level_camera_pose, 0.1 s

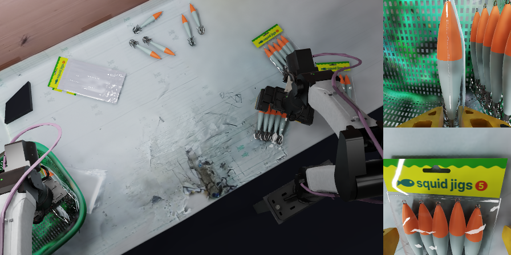R 241 1031 317, -16 99 4, 96 17 -24, 93. L -346 966 62, -11 99 -9, 73 14 67, 13. Camera 1059, 0 97 26, 100 0 0
R560758329484599504596517476093 L413742266489599491573514567013

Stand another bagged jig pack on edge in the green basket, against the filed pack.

R560758329484599504596517476094 L417741268487598489573517566000
